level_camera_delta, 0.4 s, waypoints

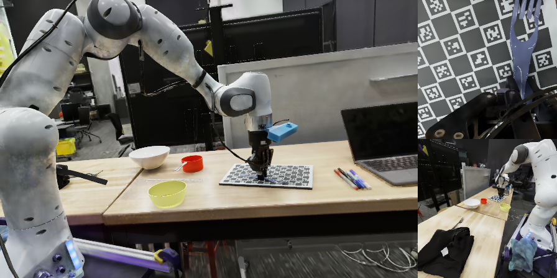R 143 361 881, 0 100 1, -65 1 -76, 14. Camera 375, -3 23 97, 99 11 0

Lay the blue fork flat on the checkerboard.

R500500500500500500518
